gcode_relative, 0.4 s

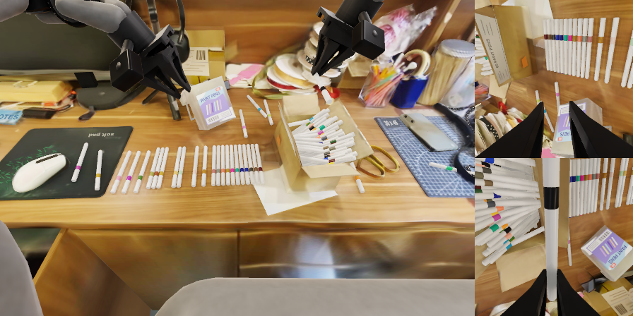R 516 -97 232, -1 38 -93, 2 93 37, 8. L 465 168 217, 0 -54 -84, -2 84 -54, 23. Base. Camera 65 59 441, 70 1 -71, 1 -100 0

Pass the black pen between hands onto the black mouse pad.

T1 G91 G1 X4.7 Y33.8 Z54.8 A8.0 B-0.7 C0.2 S0.0
T2 G91 G1 X10.3 Y-55.7 Z62.8 A-12.1 B-0.3 C0.1 S23.6
